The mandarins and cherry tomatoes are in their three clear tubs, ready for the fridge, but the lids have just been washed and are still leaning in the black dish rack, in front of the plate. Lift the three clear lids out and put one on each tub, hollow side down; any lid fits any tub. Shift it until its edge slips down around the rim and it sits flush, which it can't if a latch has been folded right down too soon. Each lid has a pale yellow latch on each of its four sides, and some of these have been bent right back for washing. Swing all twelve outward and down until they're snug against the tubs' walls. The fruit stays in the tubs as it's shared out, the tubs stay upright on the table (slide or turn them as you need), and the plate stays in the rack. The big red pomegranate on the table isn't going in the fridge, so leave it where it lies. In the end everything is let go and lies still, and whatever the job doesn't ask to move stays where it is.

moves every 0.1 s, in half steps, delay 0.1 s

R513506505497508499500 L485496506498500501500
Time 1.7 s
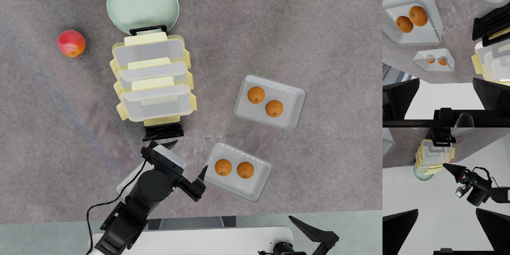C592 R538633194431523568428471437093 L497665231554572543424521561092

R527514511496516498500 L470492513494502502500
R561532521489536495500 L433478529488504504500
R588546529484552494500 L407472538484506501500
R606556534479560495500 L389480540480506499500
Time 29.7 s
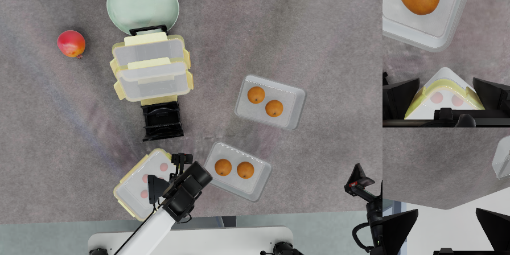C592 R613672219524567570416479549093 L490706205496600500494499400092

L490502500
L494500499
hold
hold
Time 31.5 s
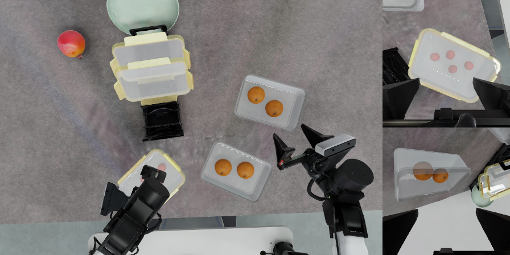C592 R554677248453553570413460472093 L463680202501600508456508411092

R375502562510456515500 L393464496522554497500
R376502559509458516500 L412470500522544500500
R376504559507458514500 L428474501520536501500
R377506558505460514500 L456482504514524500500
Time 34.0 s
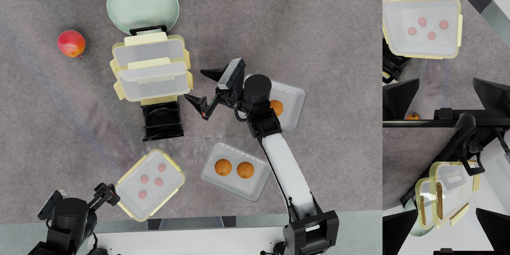C592 R497687276413535536451451428093 L438673200504598520429517431092

R499512498 L508494512507502495500
R500512500 L508494512507500495500
R499512498 L508494512507500495500
R499512498 L507494510504500495500
R499512498 L508494512504500495500
R500512500 L508494509507500495500
R499512498 L510494510507502495500
R499510498 L510494510507502495500
R500510500 L510494510505500494500
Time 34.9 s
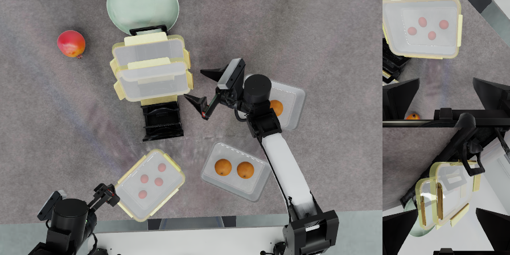C592 R497687276413535536451451428093 L438673200504598520429517431092

R500510500 L510494510505500494500
R500510500 L510494510505500497500
R500508500 L508494512505500497500
R499508498 L508494512505500497500
R500506500 L508494512507500495500
R500506500 L508494512507500495500
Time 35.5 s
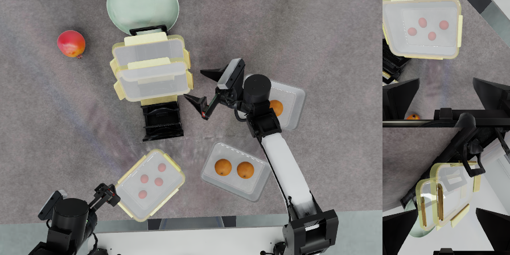C592 R497687276413535536451451428093 L438673200504598520429517431092

R500506500 L508494512507500495500
R489510505498500501460 L508494512507500495500
R480516509500500500460 L508494512507500495500
R475516510499500498460 L507494510507500495500
R477510509499500498460 L507494510505500497500
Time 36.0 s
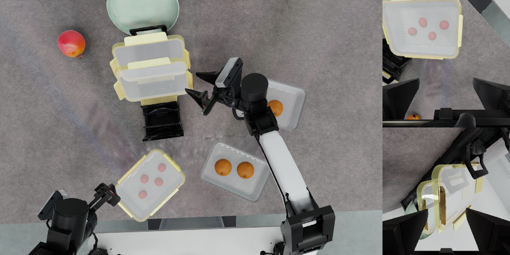C592 R494690277413535536451451428048 L439673200504598521429518432092

R485506506500500500460 L506496508
R492508506498500501468 L506496508
R494506502498500501485 L505496507
R492502498498498501492 L505494507
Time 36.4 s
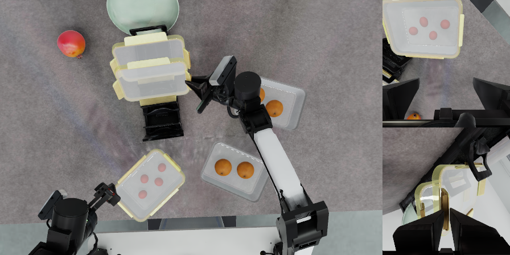C592 R493691279414536536450451429009 L439673200504598521429518432092

R494502499500498500492 L506494505
R496502498500500500492 L506494505
R499490498 L505494507
R500480500 L505494507
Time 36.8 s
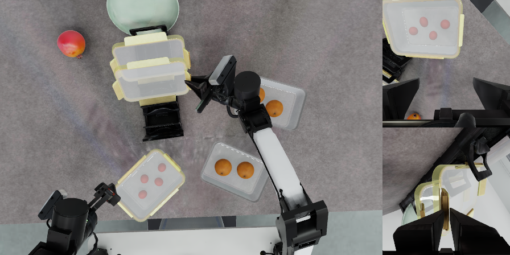C592 R492691279414536536450451429009 L439673200504598521429518432092

R504454499 L506494505
R509428499 L506494505
R512406499 L505494507
R516400501 L505494507
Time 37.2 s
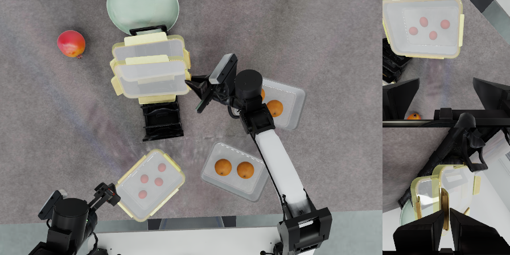C592 R493681279414536536450450429008 L439673200504598521429518432092

R520408491498498501493 L505494507
R522412482494498502493 L505496507
R529408465491502504492 L505496507
R536406451487504506492 L506496505
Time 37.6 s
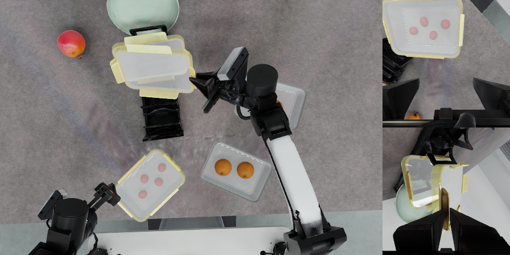C592 R496668277414537535449448431008 L439673200504598521429518432092

R542408434478506508492 L506496505
R544418426474506508492 L505496507
R549430420467508508492 L505496507
R551438416465510509492 L506496505
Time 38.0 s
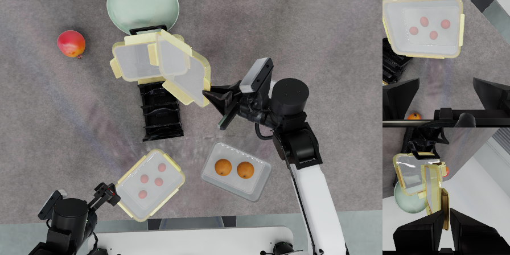C592 R505649264415539535448437443009 L439673200505598521429518432092

R556452408459514511492 L505496504
R558460401456514514492 L505498504
R559466399454516517492 L505498504
R559468399454518517492 L505496504
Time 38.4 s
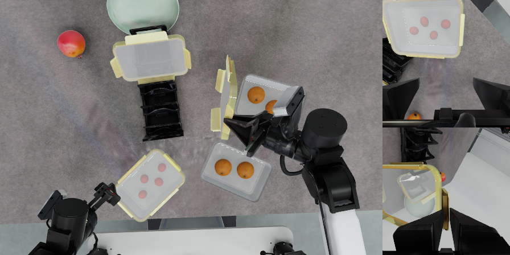C592 R517641248416542534447421468009 L439673200505598521429518432092

R557474402455520519492 L505496504
R553478405456520518492 L505498504
R548486415461520517492 L505498504
R541490423464518515492 L503496505
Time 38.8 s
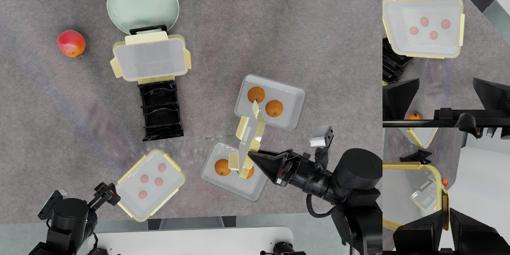C592 R528637232417543535453412498009 L439673200505598521429518432092

R532494437470516513492 L505496504
R526494446476512512492 L505496504
R515494463485508510492 L505498504
R508494473490504510492 L505498504
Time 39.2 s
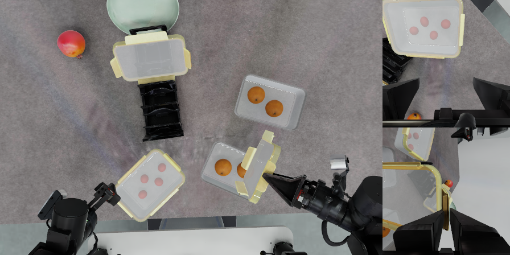C592 R534637224419545537458411515009 L439673200505598521429518432092

R501494484495500506492 L505496504
R499494488 L505496504
R497492492 L505498504
R497490492 L505498504
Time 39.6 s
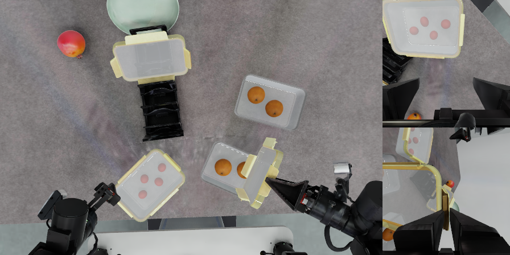C592 R535638222419545537460411520009 L439673200505598521429518432092

R497490492 L505498504
R497490492 L505498504
R497490492 L506496505
R497490492 L505498504
R497490492 L502498503
R495490493 L502498503
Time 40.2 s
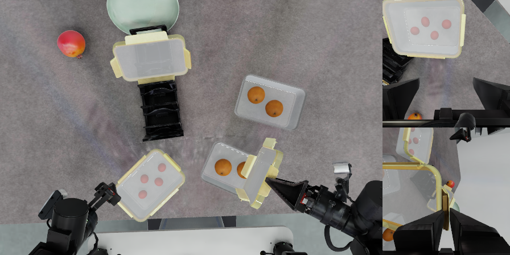C592 R535637222418545537460411520009 L439673201505598522429519432092

R497492495
R499496498
R499496498
R499496498
R499496498
R499496498
hold
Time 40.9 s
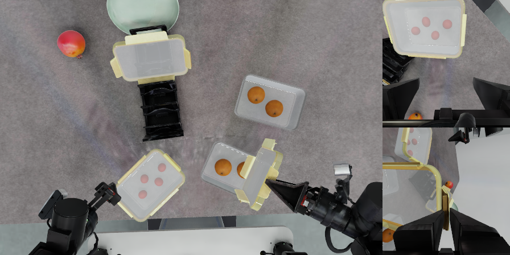C592 R535637221418544536461410519009 L439673201506597522429519432092

hold
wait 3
R488500504
R476500507502498499492
R446500518502498499492
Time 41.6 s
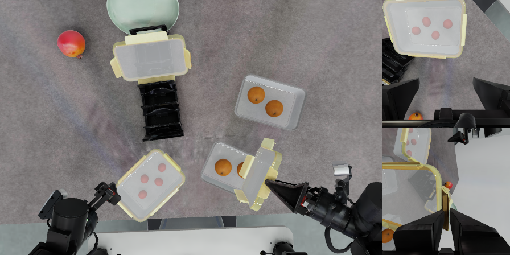C592 R532636221417543535461410517009 L439673201506597522429520432092

R426502527502498499492
R410500535502500503492
R408500539502504506492
R412504539502508510492
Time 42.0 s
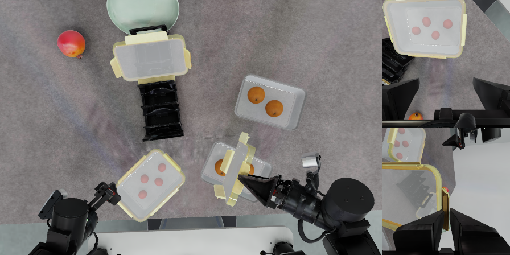C592 R516635225415541532461409514009 L439673201506597522429520432092

R417508538502510510492
R438524533501510509492
R458538527501510509492
R484554519501508504492
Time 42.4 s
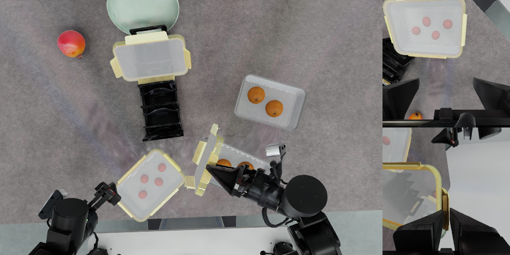C592 R503640229413536535467407514009 L439673201506597522429520432092

R496558512501506502492
R520544498
R537528484501504497492
R553510471
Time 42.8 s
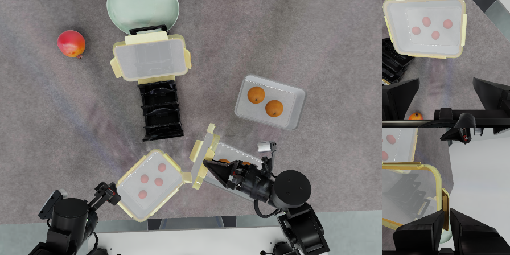C592 R506649228414536536468407516009 L439673201506597522429520432092

R556508461501500494492
R558514460497500492492
R558518460497500492492
R558528460496502491492
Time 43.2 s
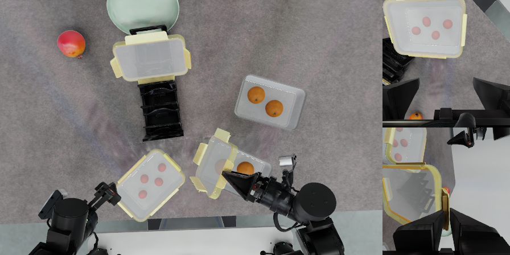C592 R517649221415538536465408516009 L439673201506597522429520432092

R557532463496500491492
R558538467495500489492
R556542469495500489492
R553548471496500488492
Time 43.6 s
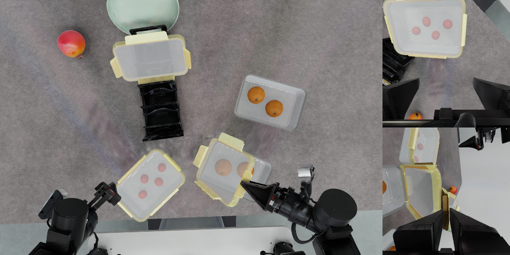C592 R528654215418544536460410519009 L439673201506597522429520432092

R552550474496498488492
R552556476495500489492
R549560476495500489492
R543564475495500489492
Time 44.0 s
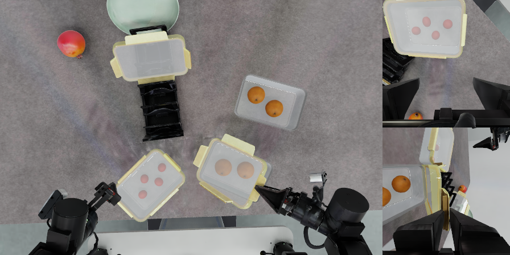C592 R538663211421549535455413521009 L439673201506597522429520432092

R538564474496498488492
R535566473495498489492
R535566473495498489492
R534558482496500491492
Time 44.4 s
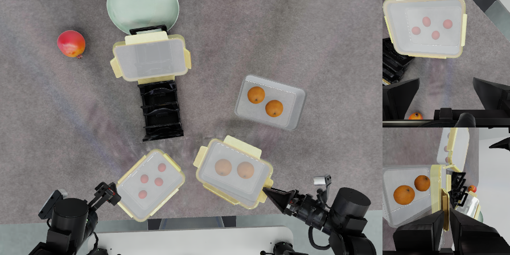C592 R545674207423554534451416522009 L439673201506597522429520432092

R531546493497500492492
R528538498497500495492
R525536497
R521536488
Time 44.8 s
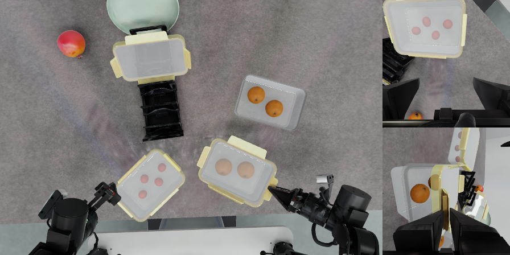C592 R549680207424556534449417523009 L439673201506597522429520432092

R517536483
R516534481
R515532483
R513532486
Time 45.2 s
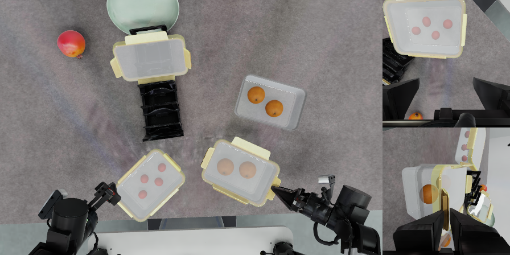C592 R553685205425556534449417523009 L439673201506597522430520432092

R511534488
R506536491
R502536492
R500532493
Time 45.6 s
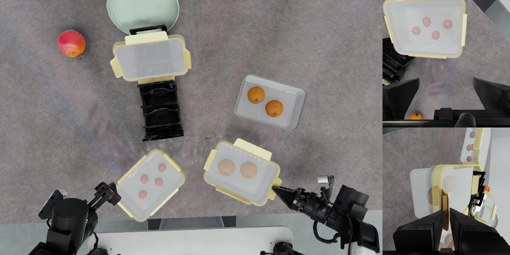C592 R554690204424556534449417523009 L439673201506597522430520432092

R500526493
R501516494
R501512494
R500512493
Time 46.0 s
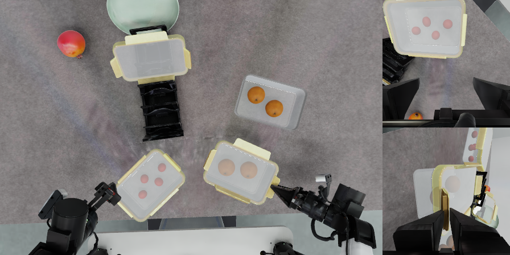C592 R554693204424555534450416522009 L439673201506597522430520432092

R500512493
R500512493
R500512493
R502512492
R502512492
R503512493497500495492
R503510493497500495492
R503512493495500496492
R503512493495500496492
R502512492495500496492
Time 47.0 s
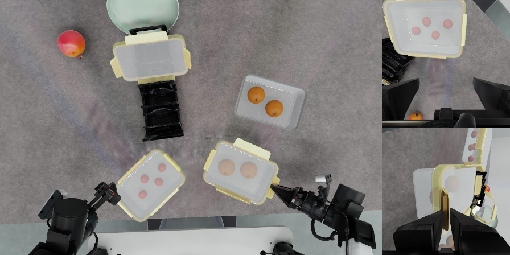C592 R554693204424555534450416522008 L439673201506597522430520432092

R502512492497500495493
R503512493497500495492
R503512493494500495492
R503512493494500495492
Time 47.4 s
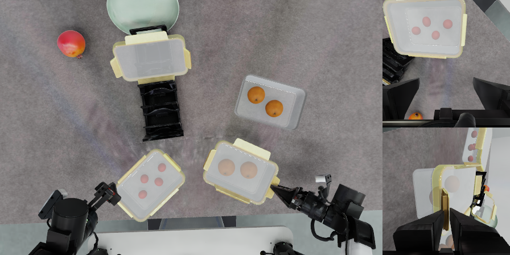C592 R554692204424554535450416522008 L439673201506597522430520432092

R503512493495500496493
R503510493495500496493
R503512493495500496492
R503512493494500495493
R503512493495500493493
R503512493495500496493
R503510493495500496493
R503512493495500496493
R503512493497500495493
R503512493495500493493
R503510493495500493540
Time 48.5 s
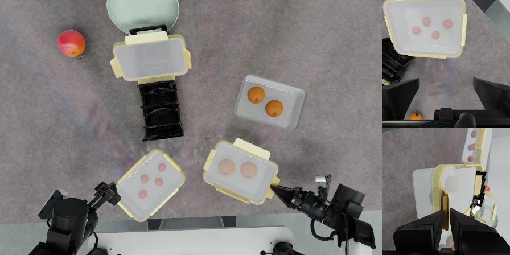C592 R554692204424555535450416522008 L439673201506597522430520432092

R503510493495500496540
R506496491495500496540
R510482490496500498540
R516460489492500498540
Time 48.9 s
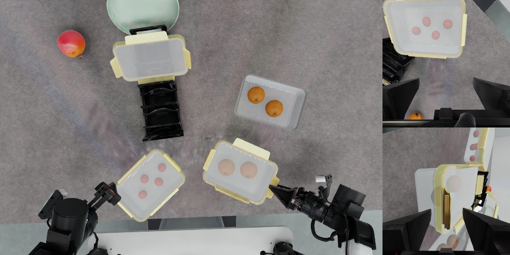C592 R555692204425556535448417522057 L439673201506597522430520432092

R518448487490500500528
R505440494472500498512
R496438501453502496500
R485440513433508491500
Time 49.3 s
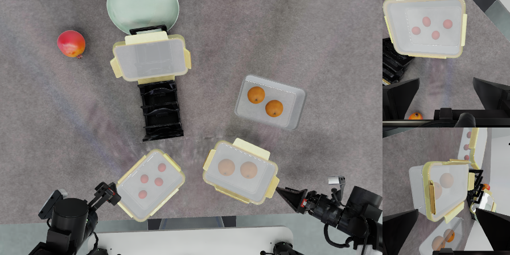C592 R558681205426560530447420528092 L439673201506597522430520432092

R478444518419516485500
R476466521418526476500
R479486519419532471500
R483518521426538464500
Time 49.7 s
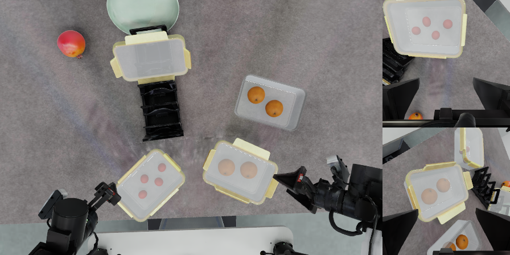C592 R553672212436577504443450565092 L439673201506597522430520432092

R484540523431542460500
R488554521444542458500
R492558520455540460500
R502552513472530471500
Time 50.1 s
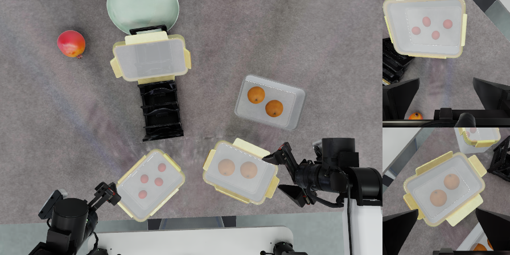C592 R549680218454588488453487587092 L439673201506597522430520432092

R507546507482520481500
R510534498489512488500
R508526494492506491500
R507516493493502493500
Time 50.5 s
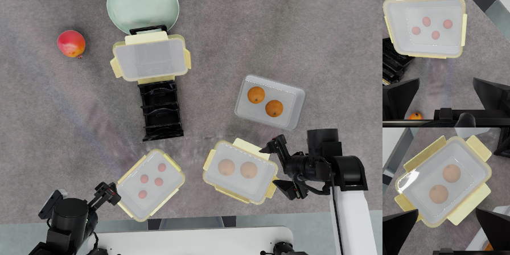C592 R549686220459590487460494591092 L439673201506597522430520432092

R507512493494502495500
R508510490494502495500
R508508490494502495500
R508506490494502495500
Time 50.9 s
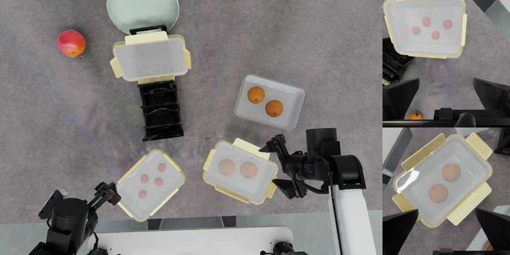C592 R549687220459590487460495591092 L439673201506597522430520432092

R508506490494502495500
R508506490494502495500
R508506490494502495500
R506504491495500496500
R503502493
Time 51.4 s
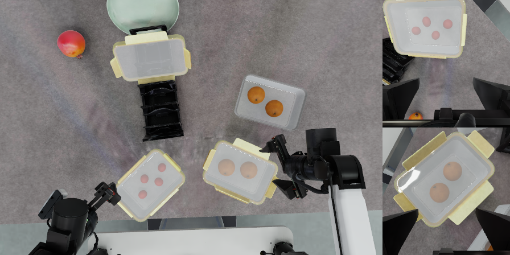C592 R550687219460591487460496592092 L439673201506597522430520432092

R502502496
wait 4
R501504497
R501506497
R502512499499502498500
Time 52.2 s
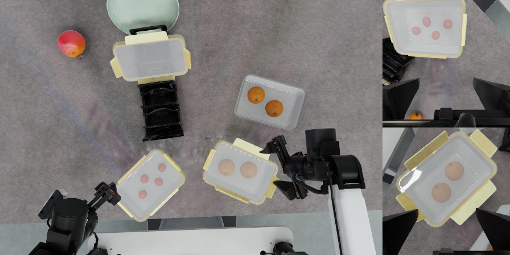C592 R550688218461591485460498592092 L439673201506597522430520432092

R503516501
R510518500
R517518500
R524518503
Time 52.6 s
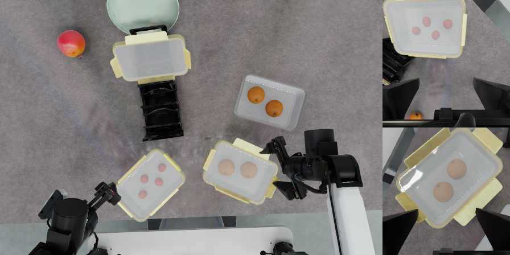C592 R552691217461591484462500592092 L439673201506597522430520432092

R526516502
R523524501
R521530502
R512538504
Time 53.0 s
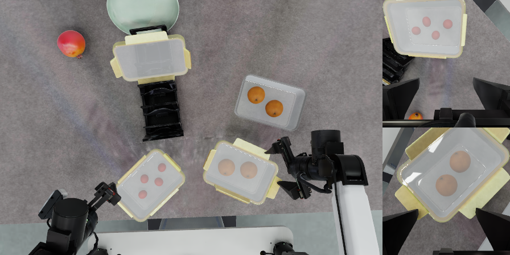C592 R556694217461591485462499593092 L439673201506597522430520432092

R504544502
R495540496
R490534490
R485528486
